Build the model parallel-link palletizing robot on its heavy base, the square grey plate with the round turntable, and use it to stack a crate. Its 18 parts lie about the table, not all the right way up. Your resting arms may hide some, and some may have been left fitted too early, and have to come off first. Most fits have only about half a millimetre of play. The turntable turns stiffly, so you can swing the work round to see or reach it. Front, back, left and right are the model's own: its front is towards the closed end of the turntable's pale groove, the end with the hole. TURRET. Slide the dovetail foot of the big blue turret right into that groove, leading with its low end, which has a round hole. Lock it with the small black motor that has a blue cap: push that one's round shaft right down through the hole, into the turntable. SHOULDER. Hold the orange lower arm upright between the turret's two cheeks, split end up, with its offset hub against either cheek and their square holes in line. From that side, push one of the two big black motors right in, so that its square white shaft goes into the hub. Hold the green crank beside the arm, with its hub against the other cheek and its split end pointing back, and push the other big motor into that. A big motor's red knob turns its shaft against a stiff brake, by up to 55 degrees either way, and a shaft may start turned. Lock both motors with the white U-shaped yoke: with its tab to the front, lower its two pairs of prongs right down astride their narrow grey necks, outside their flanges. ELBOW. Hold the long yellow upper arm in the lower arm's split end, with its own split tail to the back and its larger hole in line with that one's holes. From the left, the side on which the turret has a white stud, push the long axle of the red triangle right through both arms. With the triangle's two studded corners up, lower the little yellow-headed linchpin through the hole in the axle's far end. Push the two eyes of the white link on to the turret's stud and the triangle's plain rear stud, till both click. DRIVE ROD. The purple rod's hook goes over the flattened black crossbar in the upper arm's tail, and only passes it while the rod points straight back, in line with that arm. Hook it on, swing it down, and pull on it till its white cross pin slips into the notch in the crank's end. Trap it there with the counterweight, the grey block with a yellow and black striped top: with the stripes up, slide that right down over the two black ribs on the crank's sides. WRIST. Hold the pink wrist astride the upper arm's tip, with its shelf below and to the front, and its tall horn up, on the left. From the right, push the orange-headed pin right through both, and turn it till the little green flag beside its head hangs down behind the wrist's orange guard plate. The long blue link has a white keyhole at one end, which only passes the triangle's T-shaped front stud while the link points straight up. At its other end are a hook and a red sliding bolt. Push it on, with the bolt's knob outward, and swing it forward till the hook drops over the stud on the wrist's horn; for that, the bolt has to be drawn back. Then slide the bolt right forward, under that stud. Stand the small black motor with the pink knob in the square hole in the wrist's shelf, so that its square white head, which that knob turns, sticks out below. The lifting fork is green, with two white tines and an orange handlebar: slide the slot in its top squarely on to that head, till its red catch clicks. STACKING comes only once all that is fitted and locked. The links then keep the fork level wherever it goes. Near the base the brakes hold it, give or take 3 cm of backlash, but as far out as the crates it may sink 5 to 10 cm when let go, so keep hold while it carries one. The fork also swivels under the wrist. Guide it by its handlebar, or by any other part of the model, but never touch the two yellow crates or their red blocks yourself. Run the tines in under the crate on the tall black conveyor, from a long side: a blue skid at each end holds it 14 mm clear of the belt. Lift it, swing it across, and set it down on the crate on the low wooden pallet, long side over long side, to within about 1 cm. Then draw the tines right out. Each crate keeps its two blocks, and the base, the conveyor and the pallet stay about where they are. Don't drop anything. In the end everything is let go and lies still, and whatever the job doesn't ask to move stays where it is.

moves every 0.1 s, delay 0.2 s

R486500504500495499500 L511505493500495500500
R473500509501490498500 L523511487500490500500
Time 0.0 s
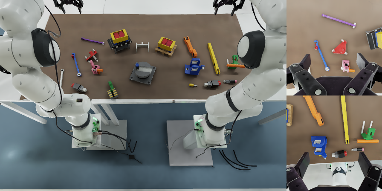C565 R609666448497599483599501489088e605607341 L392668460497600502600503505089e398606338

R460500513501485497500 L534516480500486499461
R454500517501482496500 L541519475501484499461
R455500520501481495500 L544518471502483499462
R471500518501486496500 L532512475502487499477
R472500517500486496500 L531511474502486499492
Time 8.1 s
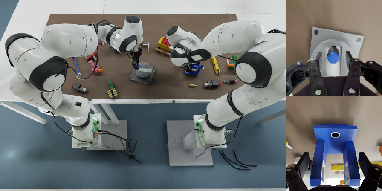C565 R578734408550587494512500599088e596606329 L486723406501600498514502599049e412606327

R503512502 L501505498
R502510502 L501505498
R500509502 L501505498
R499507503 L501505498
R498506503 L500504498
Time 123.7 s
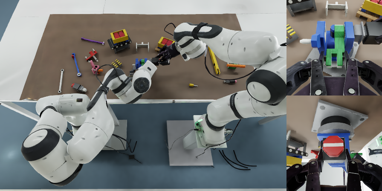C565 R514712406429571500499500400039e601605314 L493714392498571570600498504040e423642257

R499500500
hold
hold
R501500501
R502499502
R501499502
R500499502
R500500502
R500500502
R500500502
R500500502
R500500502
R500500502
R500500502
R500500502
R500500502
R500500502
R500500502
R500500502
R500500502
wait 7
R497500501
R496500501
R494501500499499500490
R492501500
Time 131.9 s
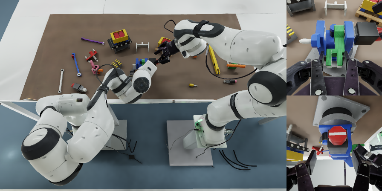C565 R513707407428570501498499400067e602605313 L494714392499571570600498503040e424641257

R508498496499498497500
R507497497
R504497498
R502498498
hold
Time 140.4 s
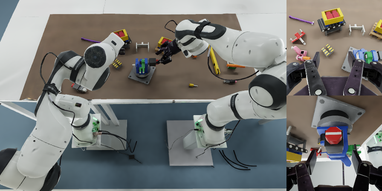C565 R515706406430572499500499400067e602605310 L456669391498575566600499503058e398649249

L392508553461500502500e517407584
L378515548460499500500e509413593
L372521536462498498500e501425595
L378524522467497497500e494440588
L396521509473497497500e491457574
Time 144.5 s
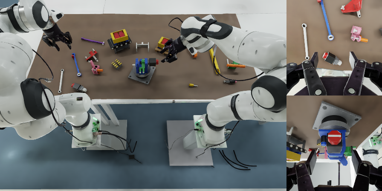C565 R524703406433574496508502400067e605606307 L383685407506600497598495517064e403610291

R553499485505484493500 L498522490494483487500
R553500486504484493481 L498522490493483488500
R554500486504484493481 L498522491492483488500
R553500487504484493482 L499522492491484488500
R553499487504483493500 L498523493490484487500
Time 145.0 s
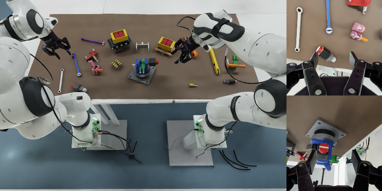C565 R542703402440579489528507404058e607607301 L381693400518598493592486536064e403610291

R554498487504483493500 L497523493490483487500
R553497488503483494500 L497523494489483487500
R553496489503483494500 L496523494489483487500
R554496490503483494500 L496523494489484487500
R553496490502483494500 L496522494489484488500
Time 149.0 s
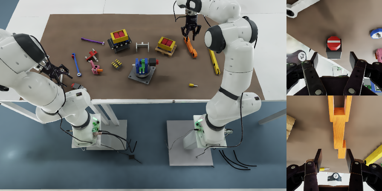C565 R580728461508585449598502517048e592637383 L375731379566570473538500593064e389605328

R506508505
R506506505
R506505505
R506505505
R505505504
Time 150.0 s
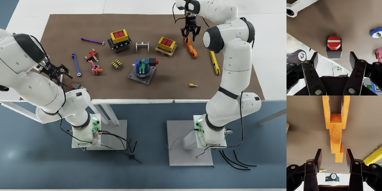C565 R581731462510584447598500519048e592640386 L376731379566570473538500593064e389605327

R499498499
R499499498
R499499498
R500499498 L500501498
L500501498
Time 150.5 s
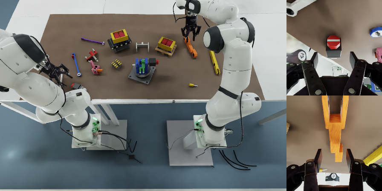C565 R581731463510584447598500519048e593640386 L376731379566570473538499593064e389605327

L500501498
L500501498
L500501498
L500501499
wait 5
R502508492 L506508497
R502514488500501499500 L512513495
R503517488 L514515495
R502518489 L515516496
R502516491 L515514499
R501514493 L514512502
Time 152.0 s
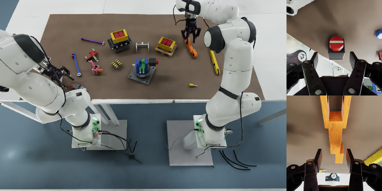C565 R582734459510583446598501519048e593639385 L378734376567569473537501593064e389605327

R501511495 L513510504
R501510496 L513508505
R501509497 L513508506
R500507499 L511506506
R500507499 L511506506
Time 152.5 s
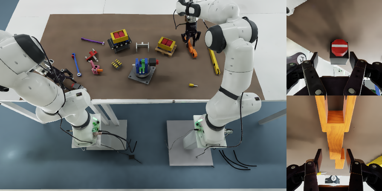C565 R583738456510583445598501519048e593637384 L381737374566570472538502592064e390605327

R500508499 L511507506
R500507500 L510505507
R500505501 L509504508
R499503503 L507502508
R499502504 L507502509
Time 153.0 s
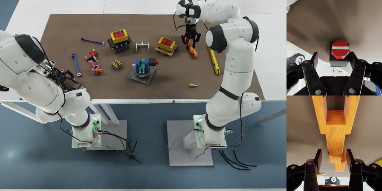C565 R583740454510583445598501519048e593636383 L382739373566570472538502593064e390605327

R499501503 L506502509
R500501502 L506502509
L505501506
L504501504
L502501502
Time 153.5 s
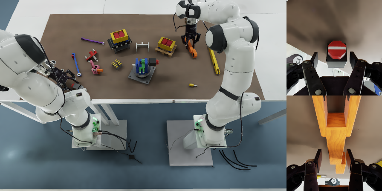C565 R583741455510584447598500518048e593636383 L383740375566570473537501593064e390605327

L500500500
hold
hold
R499500500500500500460 L499500500500499499460
R499500500500500500460 L499500500500499499460
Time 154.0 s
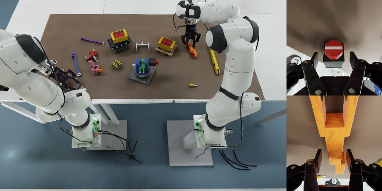C565 R583741455510584447598500518048e593636383 L384740375566570473538500593064e390605327

R499500500500500500460 L499500499500499499460
R500500500500500500470 L499500499500499500460
R500500500500500500477 L499500499500500500461
R500500500500500500477 L499500499500500500461
R500500500500500500477 L499500499500500500461
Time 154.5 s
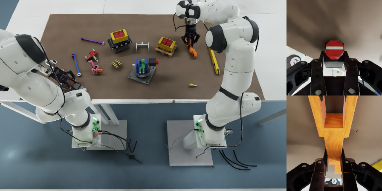C565 R583741455510584447598499518023e593636383 L384740376566570473538500593039e390605327

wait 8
R500484500 L499486499
R499469500 L500472499
R493459496497494504490 L514458507500497500490
R487453492495487509490 L528448514500494501490
R483460491494484512490 L538454520499492502490
R481471491494483513490 L546463523499492503490
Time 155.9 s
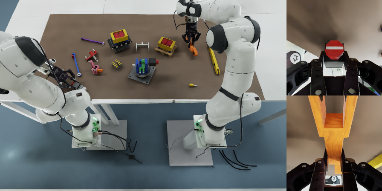C565 R582735454510584447598501520023e593634381 L386735376568569475537498593039e392605323

R481479491493483513490 L551475522498492502490
R486488494494488510490 L539485515497494501490
R486489495494488510490 L538489515497494501490
R485488495494488511490 L538490519498492501490
R482485493494486513490 L544489523498491502490
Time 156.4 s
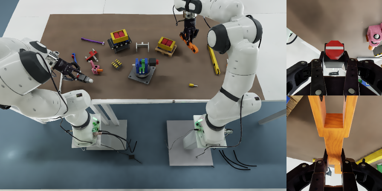C565 R577726451511582444592513537023e593631378 L399724383569570481529497596039e399605310

R485487496495490511490 L536490517498494502490
R484486495495489512490 L538489517498494502490
R483485493494488513490 L540487519498492502490
R481484491493487514490 L545486522498491501490
R484486493494491512490 L536489516498493501490
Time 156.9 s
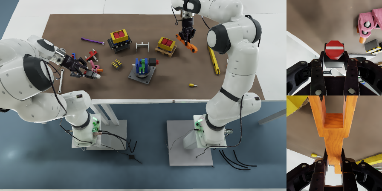C565 R572723448512581443584523549023e592631378 L411721389570570486522498597039e401606307

R483486494494491513490 L538488516499494501490
R482485493494489514490 L540487518499492501490
R479483491493488516490 L546486521499491501490
R483485493494491513490 L538488515498493501490
R482485493494491514490 L540489513498494501490
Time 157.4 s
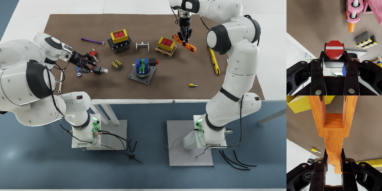C565 R568720445513579441573533560023e591631378 L423718396571570492514497599039e402606304

R481484492493490515490 L543488513498493500490
R479483491492488517490 L549488516498491500490
R483485493494492514490 L540490511498493500490
R482485493494491514490 L543491507498493500490
R480484492493489516490 L546492504499493500490
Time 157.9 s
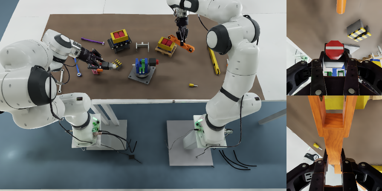C565 R562717442512578438560544567023e591630377 L436716402571571497507498600039e403607302

R479483491492488517490 L548492503499492500490
R475480489492486519490 L550493501498494500490
R473478488491484521490 L550492499498495500490
R470477486490483523490 L547493499498496499490e504502494
R469476486490482524490 L546493499498497499490
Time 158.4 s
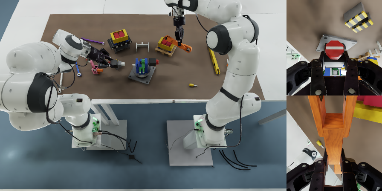C565 R556713439511576436542555572023e590630377 L450715404570571502500498600039e404608300

R469477486490482525490 L535493499
R469477487490481525490 L525492500
R470477487490482526490 L518491501
R470478488489482526490 L515490502
R470478488489482526490 L513492502
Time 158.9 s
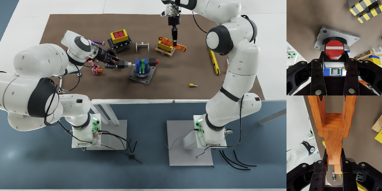C565 R546707432510573432510567574023e589630377 L459716403570571503498498600039e405608299

R470478489489482526490 L509495501
R469479489489483527490 L505498500
R468479490489483527490
R469479490488483527490
R469479490488483527490 L499501500
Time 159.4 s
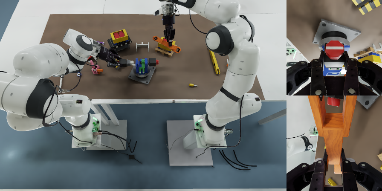C565 R536700426509570429475571566023e588630377 L463713404571570503497499600039e405608299

R469479491488483528490 L499501500
R469479491489484528490
R470478491489484528490
R471477491489484528490
R471476491488484528490
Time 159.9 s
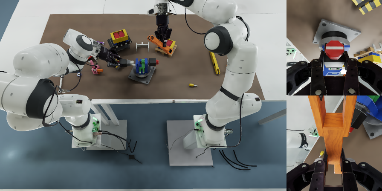C565 R526695420508566425443564551023e586633378 L463713404571570503497499600039e405608299

R471475491488484529490
R471476492488485529490
R471476492488485529490
R472476492489485529490
R472476492489485529490
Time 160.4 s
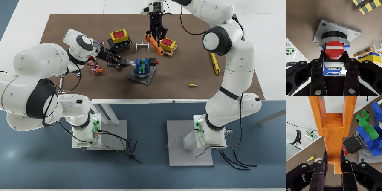C565 R515689414506562422418548531023e584635380 L463713404571570503497499600039e405608299

R471476491489485530490
R471476491489485530490
R471477491489486529490
R472477492489486529490
R473482493490489524490
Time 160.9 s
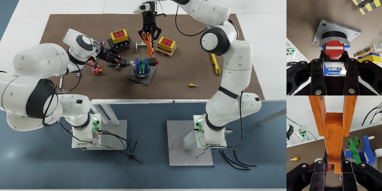C565 R505683408504558418403522511023e581639381 L463713404571570503497499600039e405608299

R476486495491492520490
R480489498492495515490
R487495502492498511490
R492498505493500509490
R495500507494500508490
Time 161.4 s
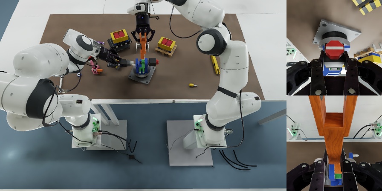C565 R496681403504555416400504497023e577642383 L463713404571570503497500600039e405608299

R495501508494501508490
R496502507494501507490
R496503507495501507490
R496503506495501507490 Le505501499
R497501506495501506490 Le505501499
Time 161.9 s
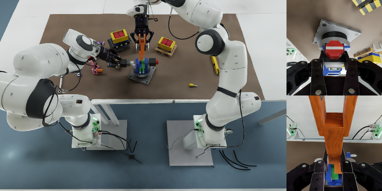C565 R495683403504553415400502497023e576644383 L463713404571570503496500600039e405608299

R499499505496501506490
R499497506496501506490
R500496506496501506490 L502498499
R501495506496500506490 L502498499
R501495506496500506490 L501498500
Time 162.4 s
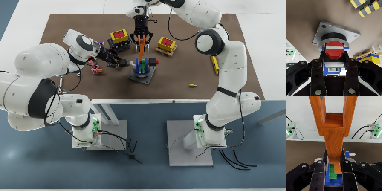C565 R494685403503553415400501497023e576645384 L462714404570571503496500600039e406608299

R500495505496501505490
R499495504496501503490
R499495503497501502490
R498496501
R499497500
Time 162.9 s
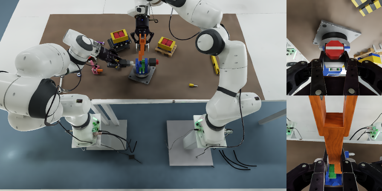C565 R494684404501551414400497498023e577645384 L463714404571570503497500600039e406608299

R500498499
R500498499
hold
hold
hold
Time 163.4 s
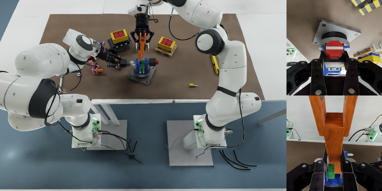C565 R494683405500550413400495497023e577646385 L463713404571570503497499600039e406608299

hold
hold
hold
hold
R501501501
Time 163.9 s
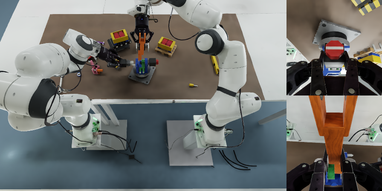C565 R494683404500550413400496498023e577647385 L463713404571570503497499600039e406608299

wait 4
R502504500
R503506501500498500490
R503506500
R502509500
R501511501
R501511501
R501510501
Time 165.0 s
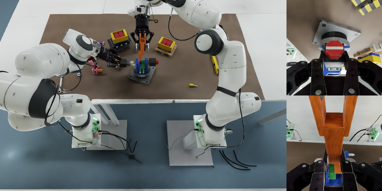C565 R494684404501549413400497497023e577647385 L463713404571570503497499600039e406608299

R501510501
R501509501502498501490
R501509501502498501490
R501510501502498501490
R501509501503498501490
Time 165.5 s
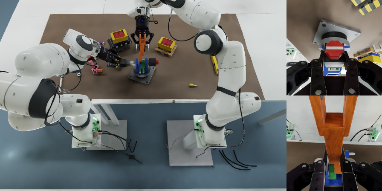C565 R494686404501548412400498498023e576648386 L463713404571570503497499600039e406608299

R501508501503498501490
R501507502503498501490
R501507502503498501490
R501507502503498501490
R501506502
